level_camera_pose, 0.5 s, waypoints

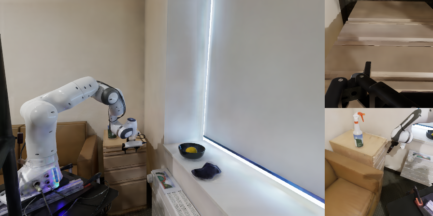R -271 594 1344, -10 94 32, -95 1 -31, 90. Camera 542, 0 14 99, 100 -2 0
R432649586490594532405501469090

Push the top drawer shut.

R431650585490595531405500468090
